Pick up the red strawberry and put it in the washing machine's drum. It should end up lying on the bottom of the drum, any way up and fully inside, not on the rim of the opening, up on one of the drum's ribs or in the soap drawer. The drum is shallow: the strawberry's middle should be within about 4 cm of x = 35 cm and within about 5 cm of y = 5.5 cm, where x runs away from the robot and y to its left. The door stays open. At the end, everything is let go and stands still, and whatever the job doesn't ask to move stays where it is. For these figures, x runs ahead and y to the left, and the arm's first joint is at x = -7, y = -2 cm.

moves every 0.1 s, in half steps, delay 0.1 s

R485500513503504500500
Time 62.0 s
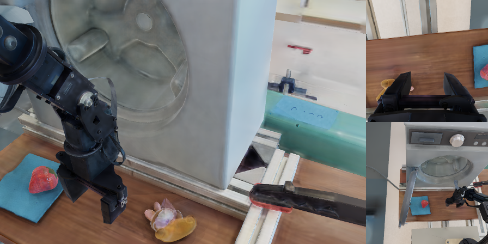C541 R470589319493600500416494554048

R465500524506508501500
R448500538510512499500
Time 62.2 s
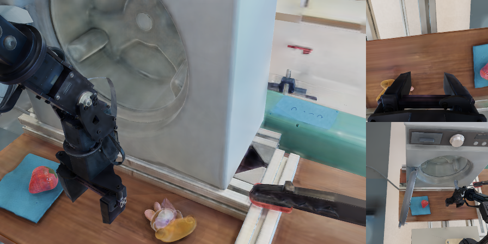C541 R469589319492600500418494556048

R438500547515514496500
R436498548516512497500
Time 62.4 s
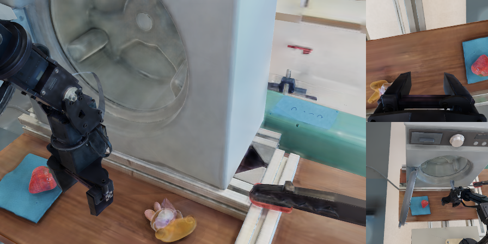C541 R465589323493600505421492561048

R436500545514510498500
R441502542514512498500
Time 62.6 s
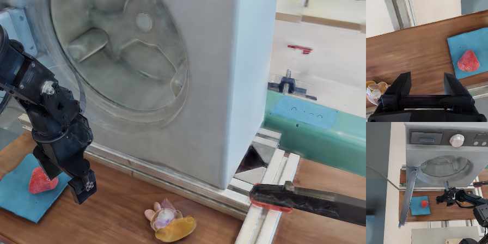C541 R459588328495599511425489565048

R447502536512508498500
R455504527507506499500
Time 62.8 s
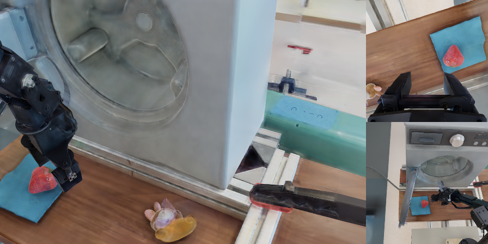C541 R454588333496599517429485569048

R472506516
R476508512504500499500
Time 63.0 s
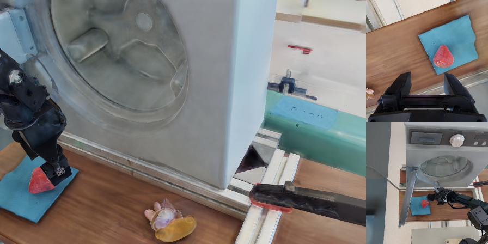C541 R451588335497598519431484570048

R477510514504504499500
R476510512
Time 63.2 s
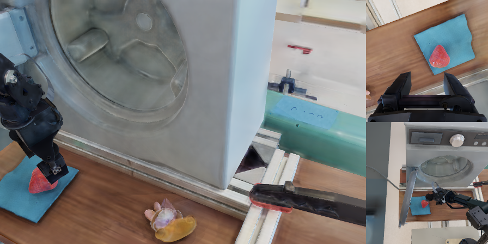C541 R449588337497598521432483571048

R479510510502500499500
R484508508
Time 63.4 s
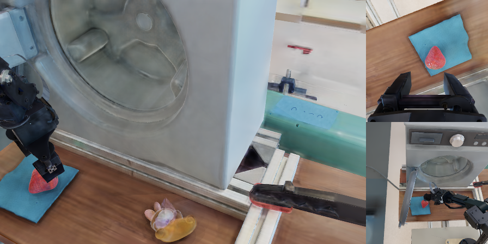C541 R448589338498598521433483572048

R484508508
R484508508501500502500
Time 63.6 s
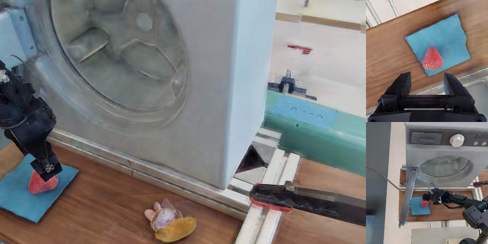C541 R446589339498598522433483572048

R484510506503502500500
R488506505
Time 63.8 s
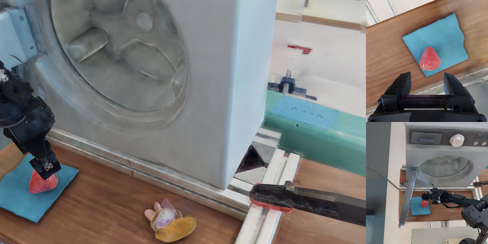C541 R446590340498597523433482572048

R490504501
R493504501
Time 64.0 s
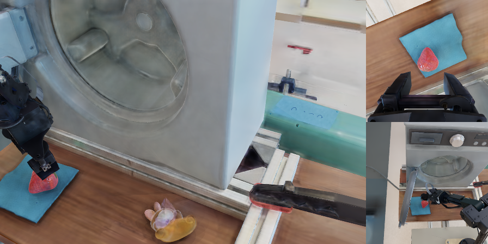C541 R445590340498597523434481573048

R494504499
R493504498
R493504498
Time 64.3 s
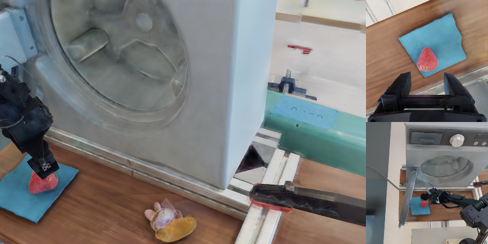C541 R445590341498597523434481573048

R496502498
hold
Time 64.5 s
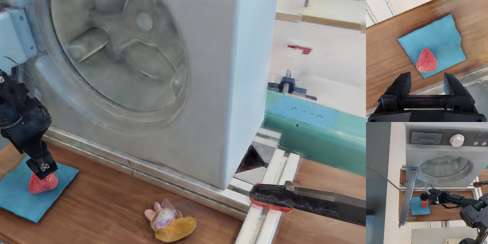C541 R444590341498597523434481572048

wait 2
R498520501
R495536504
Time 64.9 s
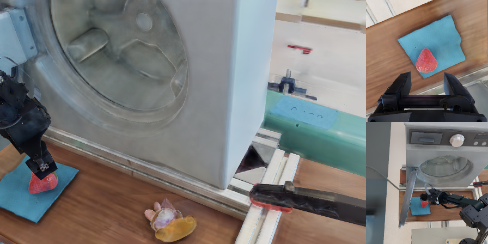C541 R444591341498597524434481572048

R497530500
R497524500
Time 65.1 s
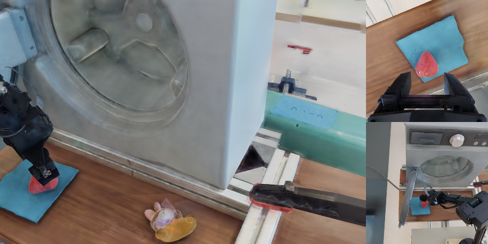C541 R444595341498597523433482572048

R498522504
R498524504
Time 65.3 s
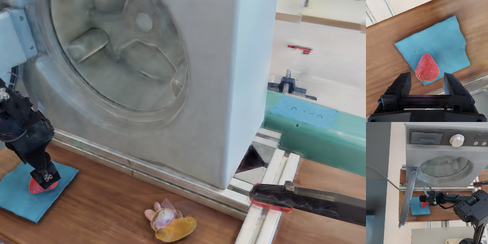C541 R444597341498597523433482572048

R498520504
R498516501
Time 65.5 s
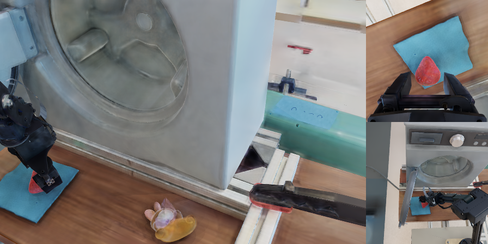C541 R444599341499597523433482572048

R497514503
R498514504
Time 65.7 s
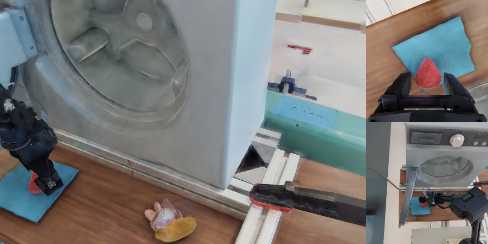C541 R444601341499597523433482572048

R498514504
R498512501
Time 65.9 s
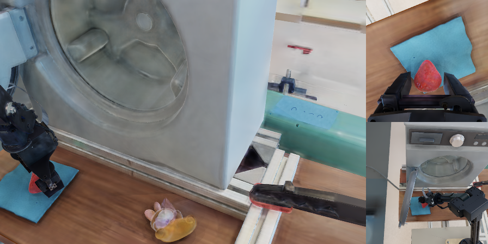C541 R443602342499597523433482572048

R500506500498500501460
R500502500500500500460
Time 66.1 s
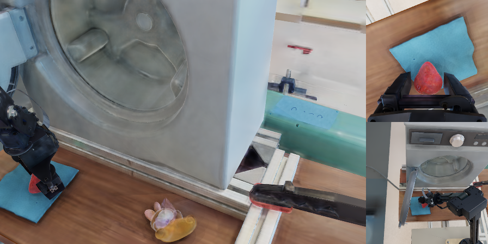C541 R443603342498597523433482572044

R500500500500502500461
R500498503500500500461
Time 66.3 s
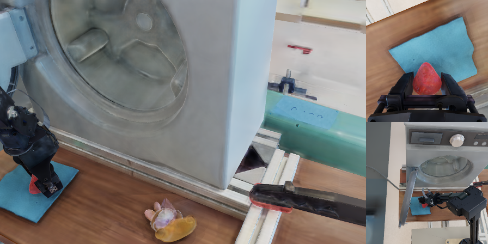C541 R443603342498597523433482572040

R500498503500500500461
hold
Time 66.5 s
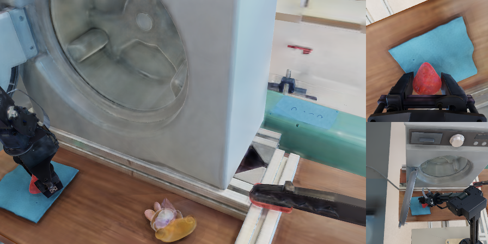C541 R443603342498597523434482572040

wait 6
R500484497
R502468493
R517436499503492495490
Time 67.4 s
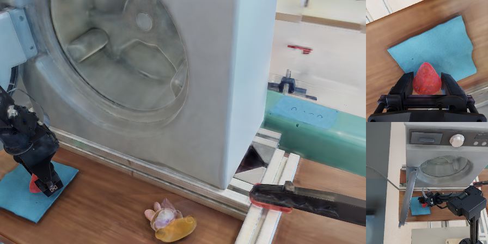C541 R443602342498597523433482572040

R531406506509484489490
R554402520515480487490
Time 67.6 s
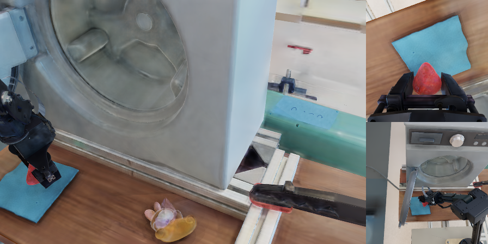C541 R444596343499597524429483568040

R571410526514478486490
R578432531513486487490
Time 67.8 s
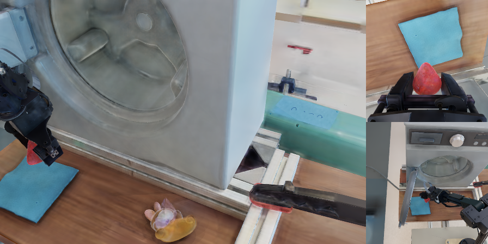C541 R448587344501596528421484559040

R572446536514488488490
R567454533512488490490
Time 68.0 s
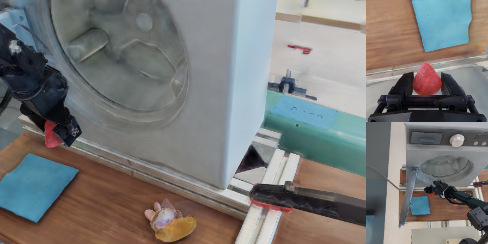C541 R455581348504595532416486552040

R543472517506496495490
R543478524507498496490
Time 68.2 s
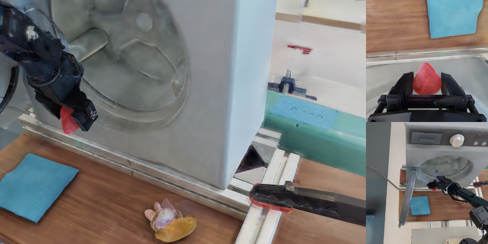C541 R460578351506593535413488547040

R552478534506490492490
R564476543508490491490
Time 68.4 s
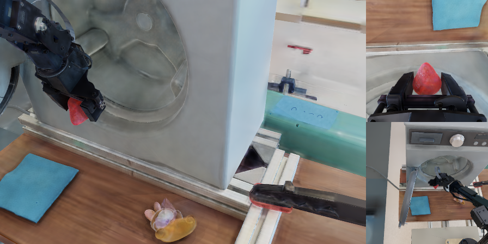C541 R463575354507592539410489543040

R563492547506494495490
R554508543
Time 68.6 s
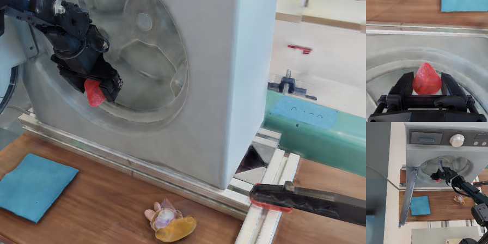C541 R469571359509590543408491538040

R546512537500502500490
R537510529499500498490
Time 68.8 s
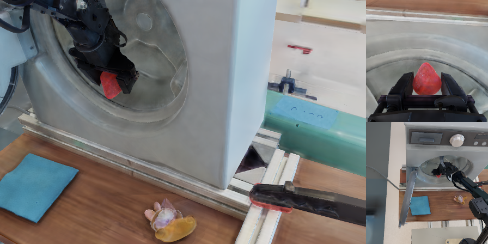C541 R473572364509590544408491537040

R526506515
R519512510
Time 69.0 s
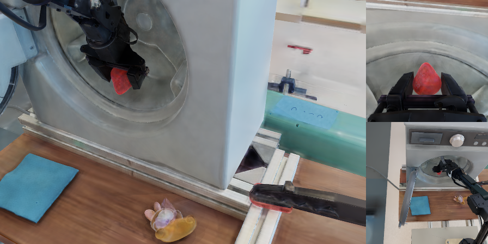C541 R476573367509589544407492537040

R518516509
R518516509
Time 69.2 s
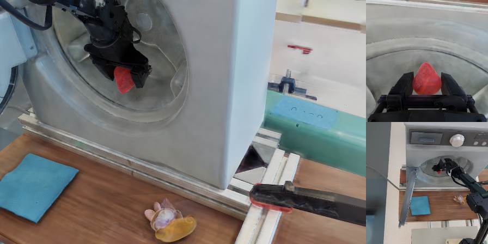C541 R477574369510589544407492537040

R518514506
R517512504
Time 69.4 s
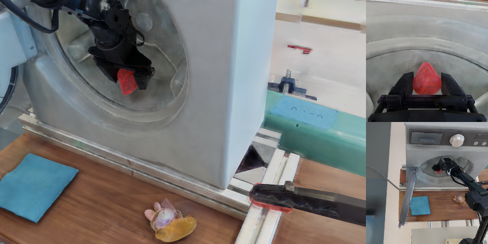C541 R478575370510590543407492536040

R517510504
R515510506
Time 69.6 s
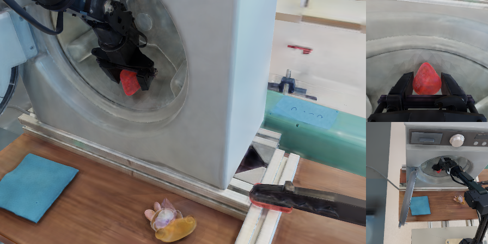C541 R479576371510590543407492536040

R515510506
R514508501
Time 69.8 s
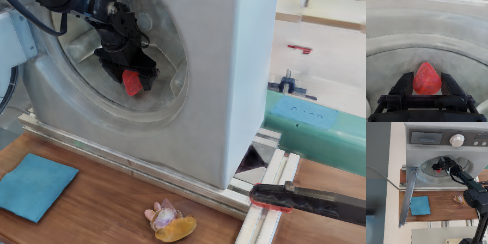C541 R479577372510590543407492536040

R512502498
R509500498
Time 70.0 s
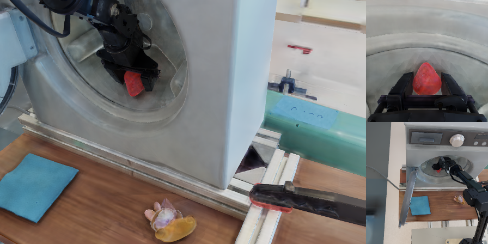C541 R480577372510590543407493536040

R507502496
R507500496
R507500496
R507500496
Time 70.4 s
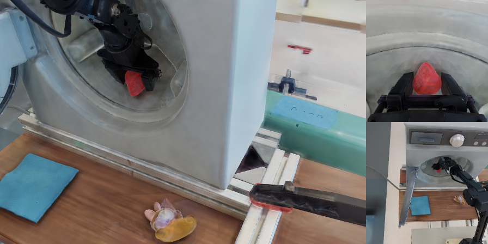C541 R480577372510590543407492537040

R503502497
hold
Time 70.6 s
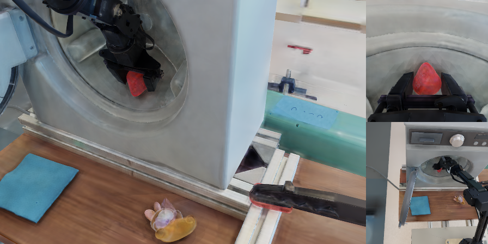C541 R481577372510590543408492537040

hold
R500498500501500502514
R500498500501500502509
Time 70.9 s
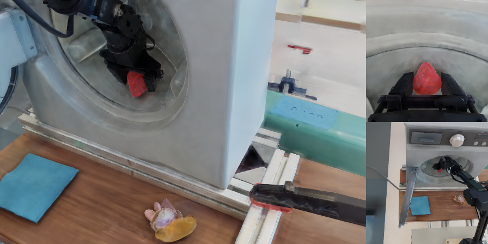C541 R481578372509590543408492538040

R502500499500500500508
hold
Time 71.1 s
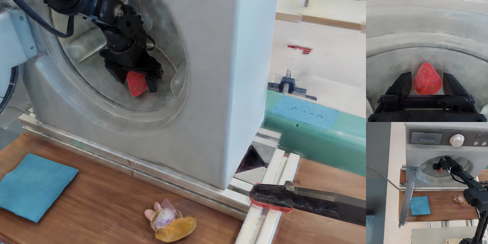C541 R481578372509590543408491538046

hold
hold
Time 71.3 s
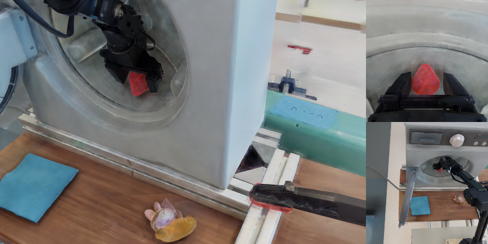C541 R481578372509590543408491538047

R494478484
R489456468
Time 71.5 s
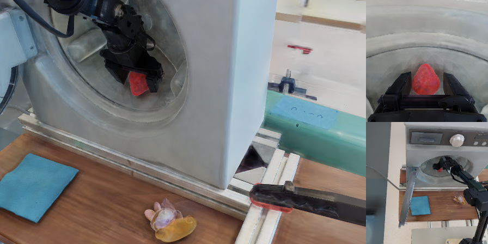C541 R481578372509590543408491538047

R480454451
R478452445
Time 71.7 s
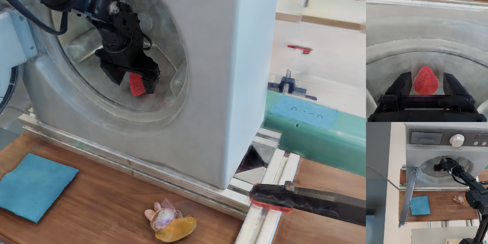C541 R479575368508590542408491538047

R478460443
R485470463
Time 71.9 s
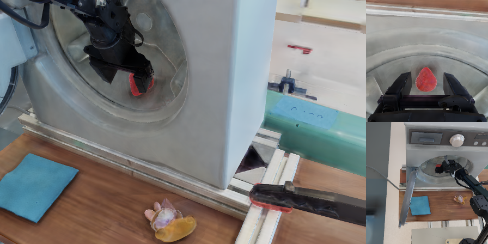C541 R477571362508591542408491538047

R486480470
R486486468
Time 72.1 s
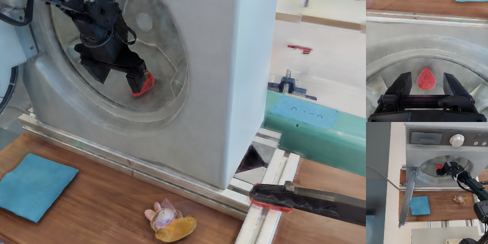C541 R476568358509590542408491538047

R486486468
R488486476
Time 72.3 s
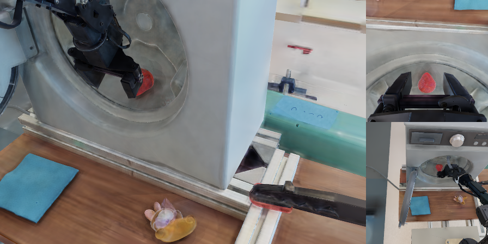C541 R475568355508591541408491538047

R490488482
R490490485
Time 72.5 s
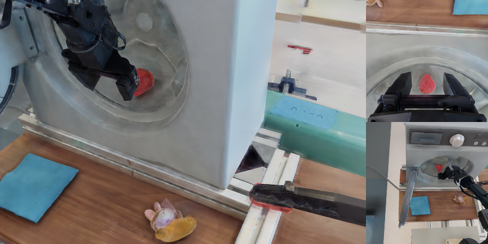C541 R474567352508591541408492538047

R491492486
R491492489
